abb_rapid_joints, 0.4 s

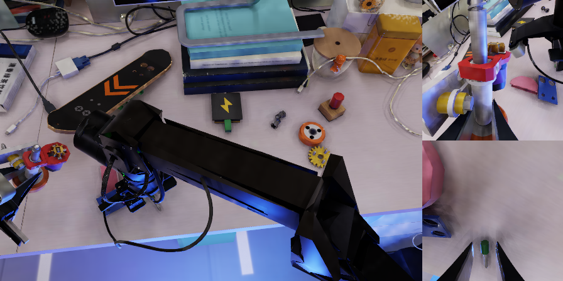R joints 53 146 133 -71 2 25, 304 107 15, 8 4 -100, 47 -88 0, 23. L joints 25 73 28 8 57 59, 322 285 121, 72 -60 -35, -70 -61 -38, 18. Camera 77 17 605, 49 -5 -87, -11 -99 0
T_ROB_R: MoveAbsJ [52.8,145.8,132.9,-71.4,2.3,25.5], vmax, fine, tool0;
T_ROB_R: g_MoveTo 23.5;
T_ROB_L: MoveAbsJ [24.7,73.1,28.0,7.5,57.3,58.8], vmax, fine, tool0;
T_ROB_L: g_MoveTo 17.9;

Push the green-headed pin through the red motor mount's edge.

T_ROB_R: MoveAbsJ [52.6,145.8,132.5,-71.0,2.3,25.4], vmax, fine, tool0;
T_ROB_R: g_MoveTo 22.6;
T_ROB_L: g_MoveTo 0.0;
